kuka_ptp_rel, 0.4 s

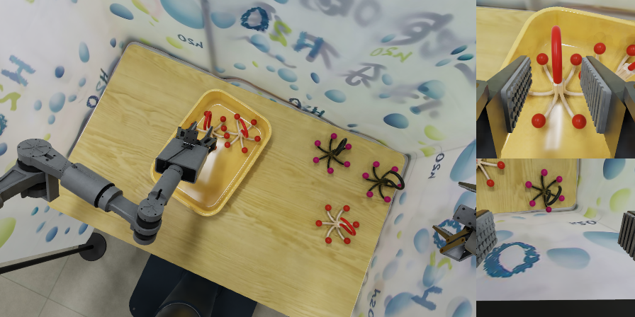R joints 37 106 37 98 -97 -70 35, 474 -384 394, 31 2 -95, 95 -3 30, 81. L joints 42 94 -21 -97 -1 102 -97, 474 153 152, 69 8 -72, 11 -99 -1, 37. Camera 316 -22 969, 15 6 -99, 39 -92 0

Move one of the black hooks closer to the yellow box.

L: PTP_REL {A1 -0.55, A2 0.25, A3 -1.12, A4 -4.04, A5 -0.41, A6 4.05, A7 0.91}
L: GRIP(43.9)
